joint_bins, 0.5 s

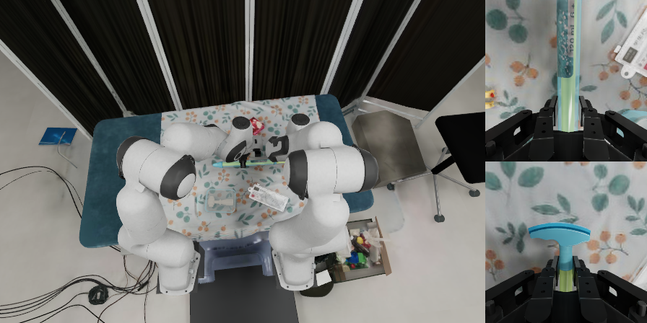R joints -1 2 -2 -153 0 154 41, 416 -272 88, -1 0 -100, -100 -1 1, 16. L joints -21 13 -14 -136 6 149 3, 411 -48 91, 0 0 -100, -100 -2 0, 25. Camera -178 -41 1252, 46 0 -89, -4 -100 -1

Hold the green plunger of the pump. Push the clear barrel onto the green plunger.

123 148 125 130 131 146 118 0 120 148 132 136 138 139 115 0
